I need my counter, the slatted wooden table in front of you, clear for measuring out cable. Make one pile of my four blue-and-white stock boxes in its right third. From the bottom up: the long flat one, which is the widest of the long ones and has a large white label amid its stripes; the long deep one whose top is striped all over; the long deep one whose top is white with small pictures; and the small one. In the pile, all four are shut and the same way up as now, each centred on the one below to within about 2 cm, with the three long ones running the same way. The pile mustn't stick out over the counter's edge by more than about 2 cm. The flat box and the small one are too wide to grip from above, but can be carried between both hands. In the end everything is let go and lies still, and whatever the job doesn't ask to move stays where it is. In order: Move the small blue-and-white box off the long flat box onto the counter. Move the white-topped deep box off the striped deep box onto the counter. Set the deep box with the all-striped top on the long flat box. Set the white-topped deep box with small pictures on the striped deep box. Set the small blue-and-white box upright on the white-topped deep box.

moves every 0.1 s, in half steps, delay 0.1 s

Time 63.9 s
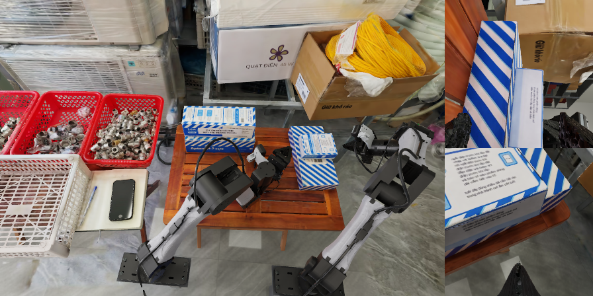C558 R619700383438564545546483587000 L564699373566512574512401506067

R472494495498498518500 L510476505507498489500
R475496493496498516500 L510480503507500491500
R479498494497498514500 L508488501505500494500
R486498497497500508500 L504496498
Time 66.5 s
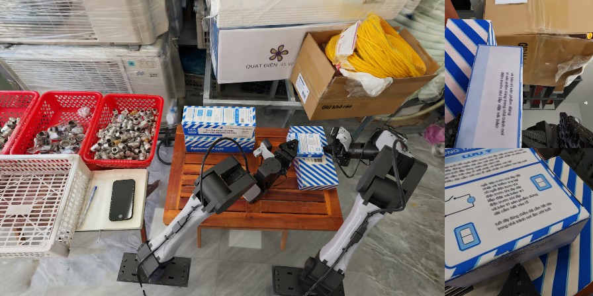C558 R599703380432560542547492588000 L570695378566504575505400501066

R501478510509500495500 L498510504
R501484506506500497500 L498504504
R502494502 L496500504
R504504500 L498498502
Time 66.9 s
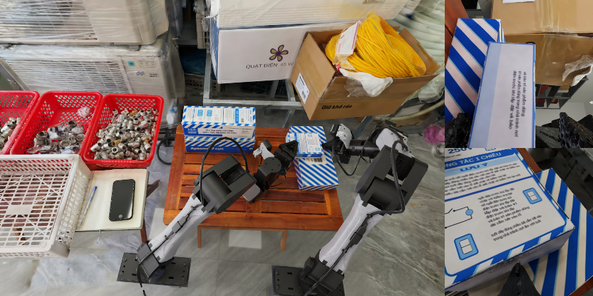C558 R598699382433560544547488588000 L570696378566507575507400503066

R504506498
R504506498
R504506498
R504506498
R504506498
R502506498
R502506498
R500506500
R500506500
R500506500 L500496500500500498460
R500506500 L500498500500500500460
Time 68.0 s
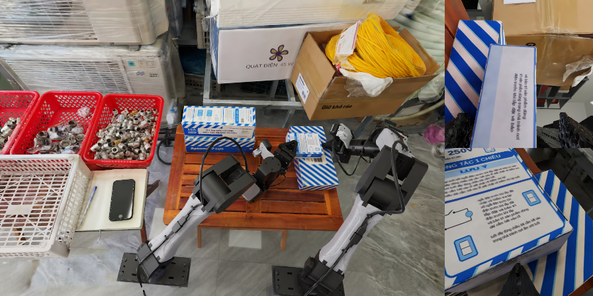C558 R598699382433560544547487588000 L570697379566507575507400503057

R508498497494502499500 L502496502500500500478
R515490494490504499500 L502494502502500498492
R526482485484508496500 L502494500502500498492
R537472476477512493500 L500494500502500498492
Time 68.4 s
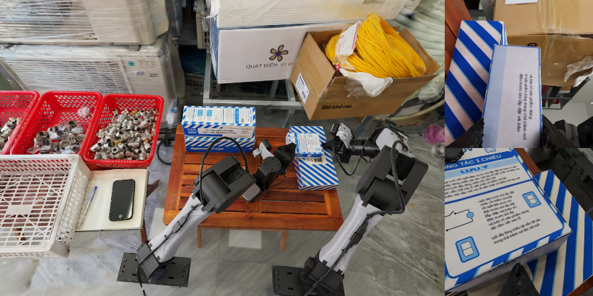C558 R598698382433560544547488587000 L570697379566508575508400503034

R547460459469516491500 L498454500506498497490
R550446447465518488500 L496414500510498497490
R547430439463518486514 L488408497511494525490
R541412434464518482510 L481404492510490553490
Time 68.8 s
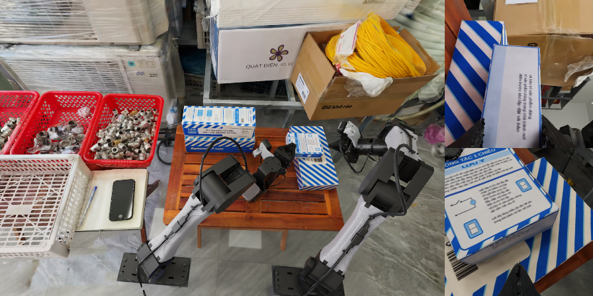C558 R605695377437566541554498584003 L570696379566510575511401504033

R537398434468516479538 L466370476512488574490
R533392433471516475530 L453344465515486582490
R525402436474514475540 L433342431517488584490
R518414440476512477536 L415350407517492582490
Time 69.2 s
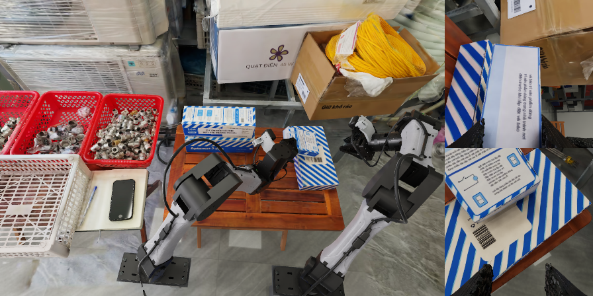C558 R611681371447575539560501580052 L565681375555533577549413503033

R508432447480510480540 L397384388515494582490
R501444454484508482524 L382420383513492582490
R490462459484506484510 L374450384511492582490
R482472464485504486500 L369464386511494582490
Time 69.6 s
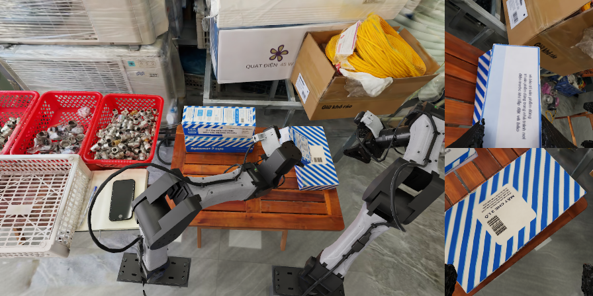C558 R611675367452580536562502578093 L555667359544545578574433497033

R475480471487504489500 L367480391514496578490
R464486478491500489500 L364490399516498572490
R473488485495500489500 L367512407519500570490
R489486491497500488500 L370526414519502568490
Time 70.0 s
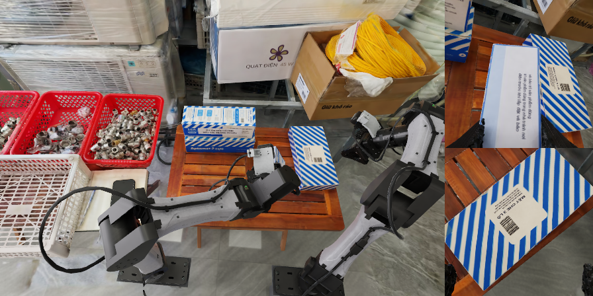C558 R607673364453582533563505578093 L540668340529557577593465491033

R505486494499502486500 L382536421519504564490
R511488495499502486500 L389538428522506559490
R509488495499502488500 L413530447523506545490
R507488493501500488500 L432522463522504535490
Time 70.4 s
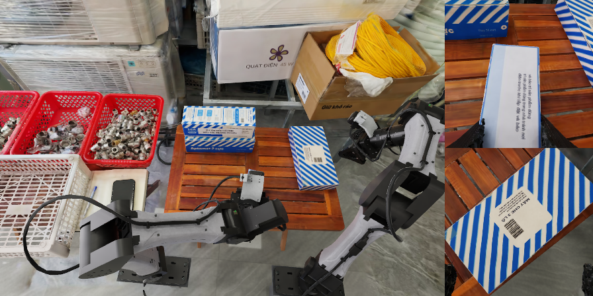C558 R606673364455583533564505577093 L525681324517563576598498480033

R505488494501500490500 L461518488520500518490
R502490496501500492500 L481518504519496508490
L485520510520494504490
L487520513520494504490
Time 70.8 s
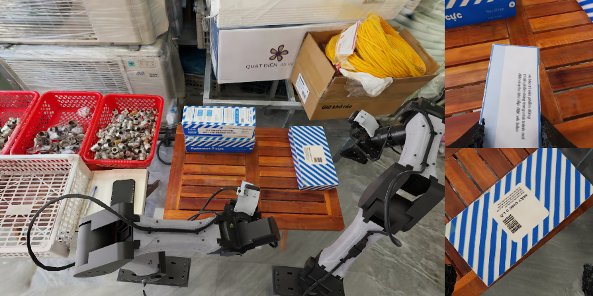C558 R606671363458585533564501577093 L522687320514564576597505477033

R502504500 L477518508515496510490
L468524501506498517490
L466520498504498519540
L466516498504498519540
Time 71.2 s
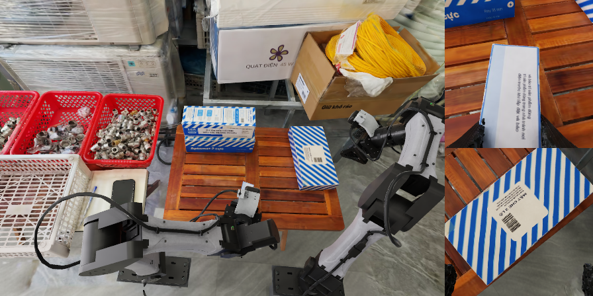C558 R607671363459585533564501577093 L523689321515562577597505478046

L464506498504498519540
L464496498504498519522
L464472498504498519515
L466448498504498517505
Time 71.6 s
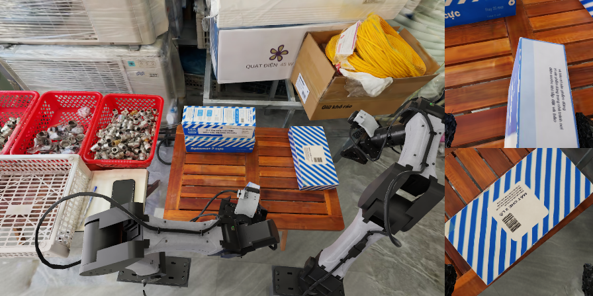C558 R607671363459585533564501577093 L522690321513563577597508477092

L472426501507498511500
L474418501507498507500
L476446501503496508500
L477472504501496510500
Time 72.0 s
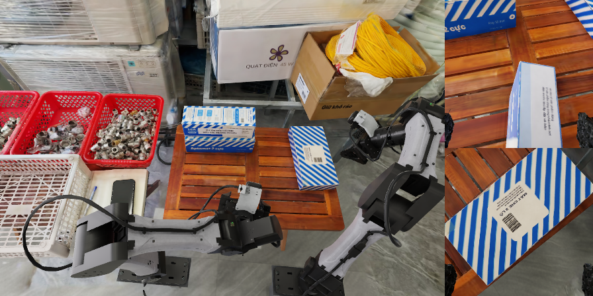C558 R607671363459585533564501577093 L523680321515562577597505478092

L475490503501496512500
L474498501501496512500
L476498499501496512500
L476498501501496510500
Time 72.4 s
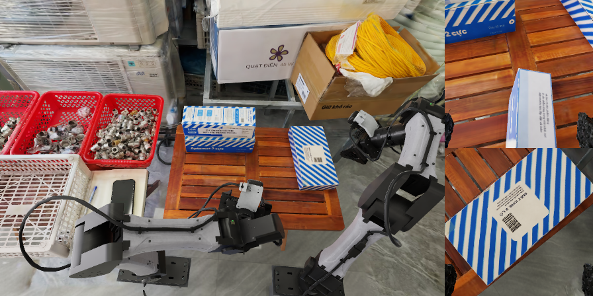C558 R607671363459585533564501577093 L523678321514562577597506477092

L478498502501496510500
L478500502501496510500
L480498502503496508500
L484496502503498506500
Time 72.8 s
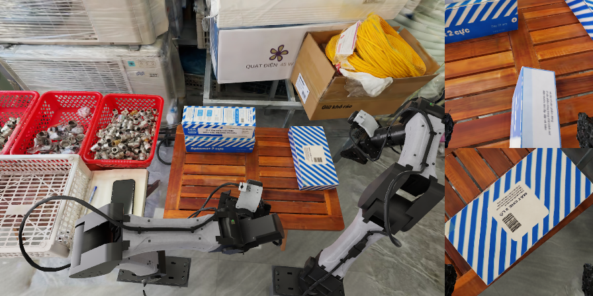C558 R607671363459585533564501577093 L522678321512563577597508478092

L488496503
L492494503
L494494503
L496494502
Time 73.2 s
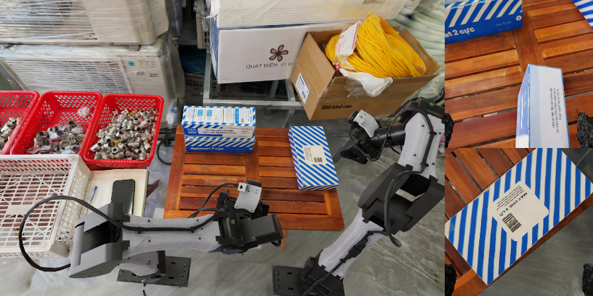C558 R607671363459585533564501577093 L521678321510563577597510478093

L498496502
hold
hold
hold
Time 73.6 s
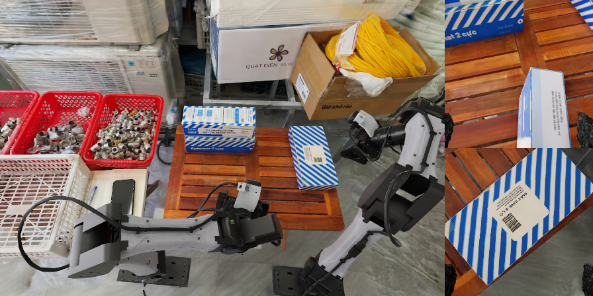C558 R607671363459585533564501577093 L521677321511562578597510479093

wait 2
L507504509499518508500
L512506517498536516500
L514492538498556518500
L523478551496572518500
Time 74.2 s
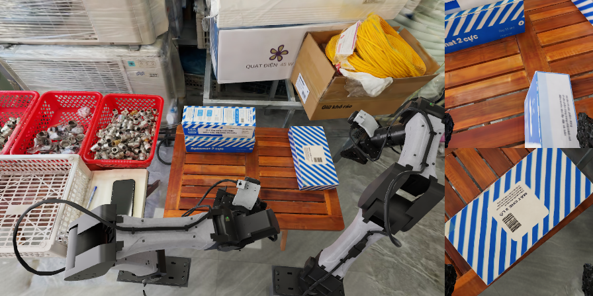C558 R607671363459585533564501577093 L518678325513563577594517471093

L526446573501586514500
L531424584505598513500
L525438587501602514500
L527446587497606514500
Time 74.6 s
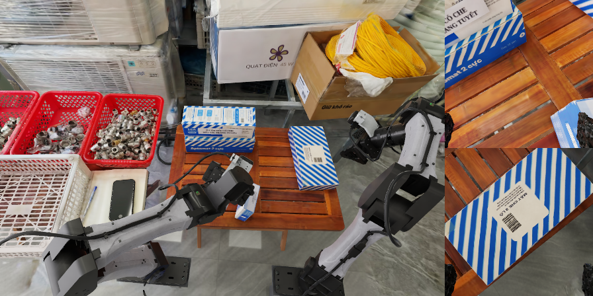C558 R606671363459585533564501577093 L512673338524567570583523449093

L527444587497606512500
L519456585495606513500
L512460580493604511500
L505462581493604507500
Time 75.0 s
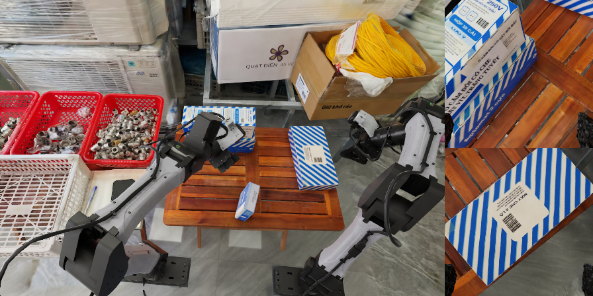C558 R606671363459585533564501577093 L506663362542573555555528421093

L505478589493600505500
L502496593495596506500
L503528581496586504500
L503550567496574502500
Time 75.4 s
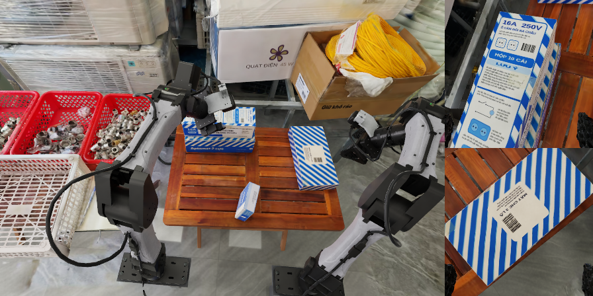C558 R606671363459585533564501577093 L501658385552576538520533408093

L511544529496554498500
L519528510497538492500
L527510489495526487500
L529498491496518485500
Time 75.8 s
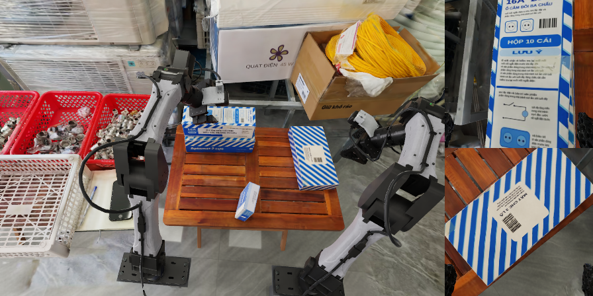C558 R606671363459585533564501577093 L499664390554579530502534406093

L527504493494514485500
L527510493492512485500
L525510495492510485500
L525510495492510485500
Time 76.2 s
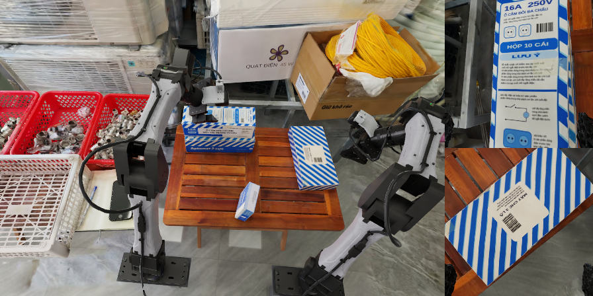C558 R606671363459585533564501577093 L499663390555578529500535406093

L523510494491508487500
L519504494493506489500
L515498496497504492500
L508492497499504494500
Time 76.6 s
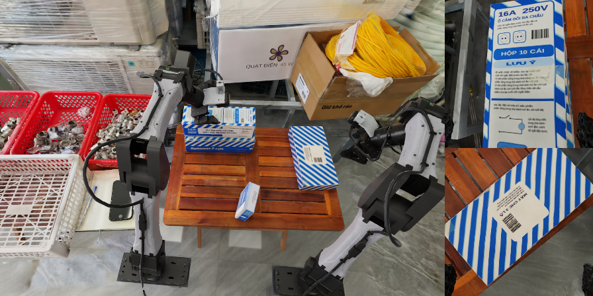C558 R606671363459585533564501577093 L501665390559577525499532405093

L504494498
hold
L500504498
L498506500
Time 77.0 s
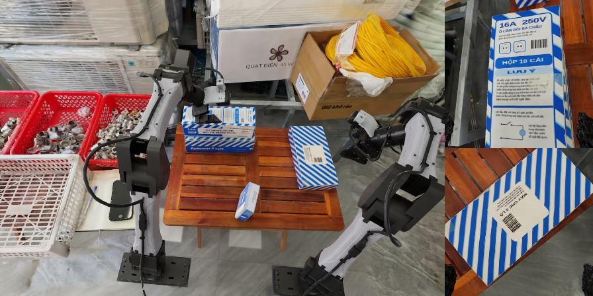C558 R606671363459585533564501577093 L502663389562575524498532405093

L498506500
L498506500
L498506500
L498506500
L498504500
L498504500
L498504500
L498504500
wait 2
L500518502496498502500
L500534504494498503500
L499552506490498503500
L501564508485498504500
L501566512485498504500
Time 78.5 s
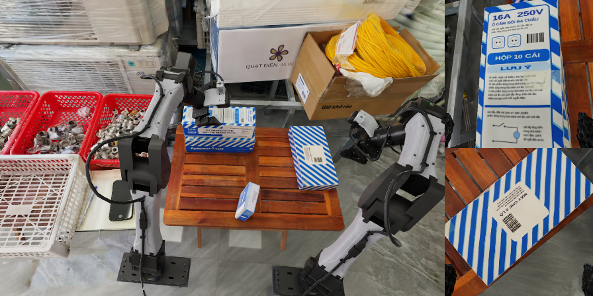C558 R606671363459585533564501577093 L502668389561576521498528404093

L501564512487498505500
L499548510492500503500
L501536508494500503500
L501518506
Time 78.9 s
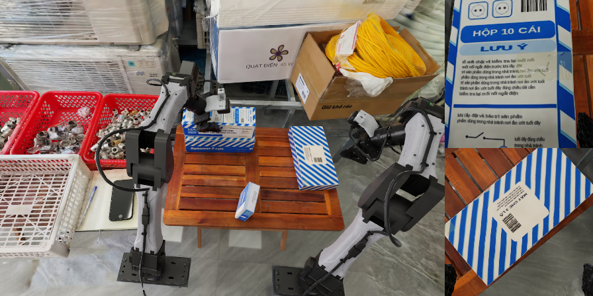C558 R606671363459585533564501577093 L502678390560579514497519402093

L499506508
L501494508
L501490508
L501490508
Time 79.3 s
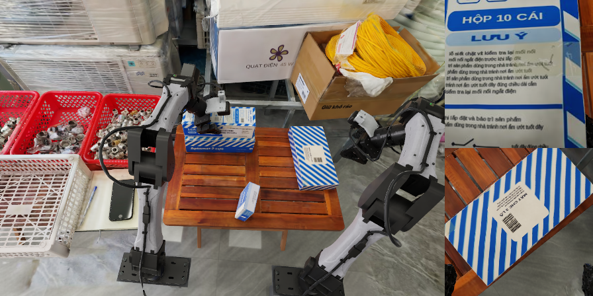C558 R606671363459585533564501577093 L502681390559580512497517402093

L501490508
L501490508
L499492506
L500496504
hold
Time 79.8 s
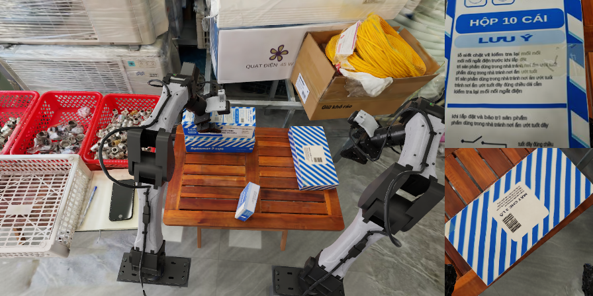C558 R606671363459585533564501577093 L502680391559580513497519402093

hold
L500500500500500500466
L500500500500500500466
L500498500500500498477
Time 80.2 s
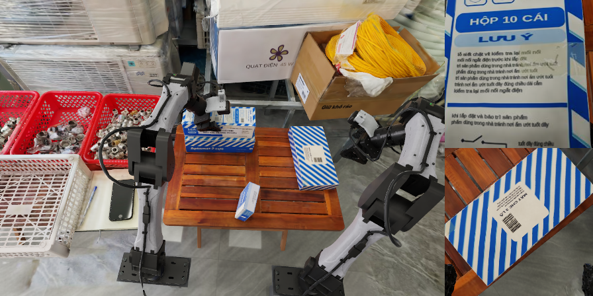C558 R606671363459585533564501577093 L502680391559580514497519402080

L500498500500500498481
L504484498504500496481
L510472497507502493481
L513440491509504489490
L514406485514506485490
L514396463512506485490
L516386445514506483490
L516374421516504484490
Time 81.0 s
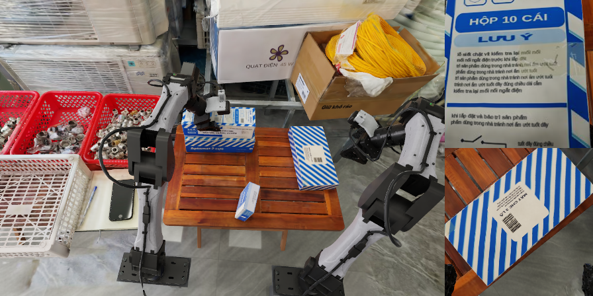C558 R606671363459585533564501577093 L502680390558580513497518402078

L514364403518500482490
L514368383518498482490
L518376373518498480490
L526420384516502478490
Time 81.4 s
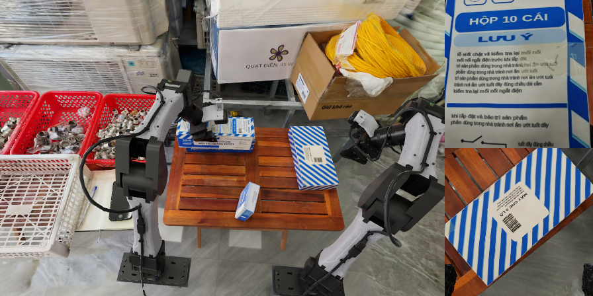C558 R606671363459585533564501577093 L499676374556582509498512401078

L531464401513506473490
L533522437507506475490
L534558467499506476490
L537546492503504474490
